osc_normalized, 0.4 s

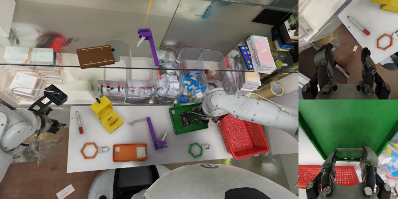R 362 -270 17, 2 -14 -99, 98 17 -1, 58. L 324 384 126, 29 -23 -93, -62 -79 0, 62. Camera 139 197 855, 34 -23 -91, -7 -97 22

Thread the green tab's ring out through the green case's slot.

[0.004, -0.003, -0.003, 0.000, 0.000, 0.000, 0.09, 0.007, -0.034, 0.017, 0.000, 0.000, -0.066, -0.04]
